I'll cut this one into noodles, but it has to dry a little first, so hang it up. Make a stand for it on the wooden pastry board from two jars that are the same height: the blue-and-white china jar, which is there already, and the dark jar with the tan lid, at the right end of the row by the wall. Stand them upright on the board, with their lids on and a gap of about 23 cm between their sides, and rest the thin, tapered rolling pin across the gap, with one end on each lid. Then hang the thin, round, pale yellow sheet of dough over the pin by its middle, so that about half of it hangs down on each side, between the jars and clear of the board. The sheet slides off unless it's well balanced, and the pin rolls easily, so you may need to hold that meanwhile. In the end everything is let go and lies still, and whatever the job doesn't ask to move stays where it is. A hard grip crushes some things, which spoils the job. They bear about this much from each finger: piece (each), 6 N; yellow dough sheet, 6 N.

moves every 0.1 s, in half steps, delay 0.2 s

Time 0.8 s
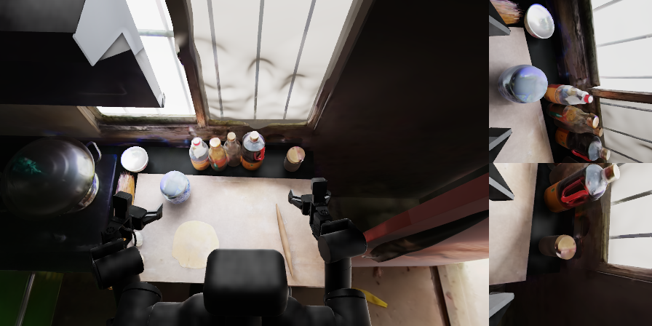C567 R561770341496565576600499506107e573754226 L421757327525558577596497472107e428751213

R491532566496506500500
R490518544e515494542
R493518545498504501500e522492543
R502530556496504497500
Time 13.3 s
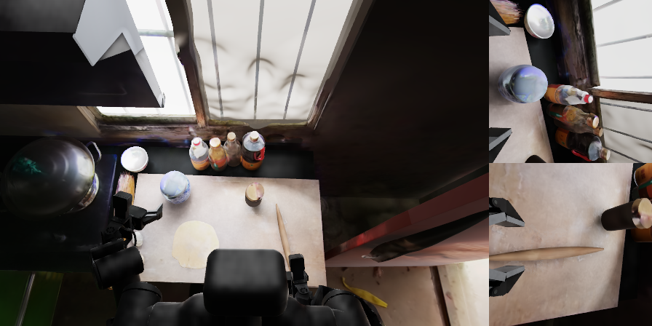C567 R544796274493580559599499513053e617717203 L421757327525558577596497472107e428751213

R512506474
R511506481
R508506483497498499500
R507504486
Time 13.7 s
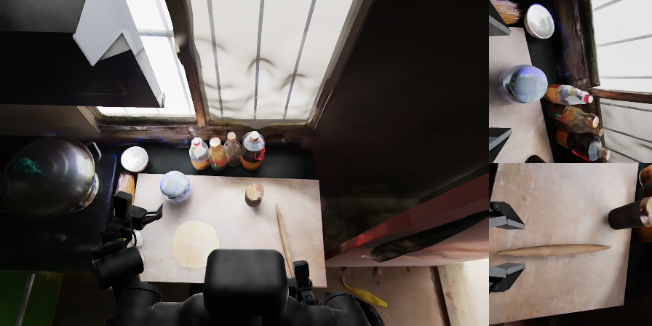C567 R547797268492581558599500514047e620712202 L421757327525558577596497472107e428751213

R507502486
R507504486
R506504489
R504502494
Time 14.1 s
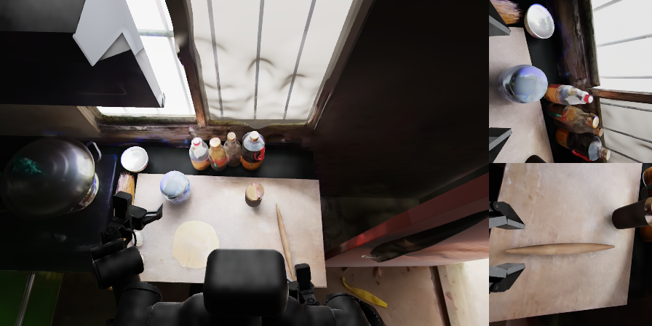C567 R548797266491582557599500515047e621710202 L421757327525558577596497472107e428751213

hold
hold
hold
R500526513500498500500
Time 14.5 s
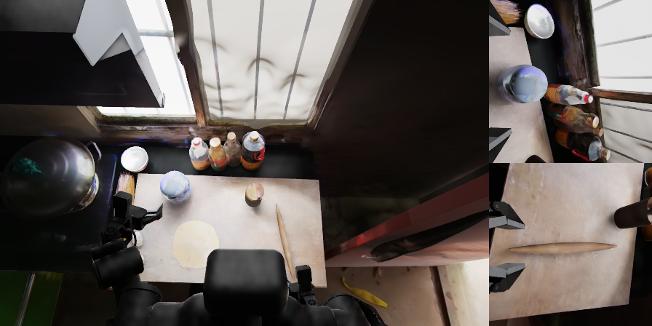C567 R549798264491582557599500515047e621709202 L421757327525558577596497472107e428751213

R500550524
R501552530
R499530521
R499522516500500500492
R498526514500498500492
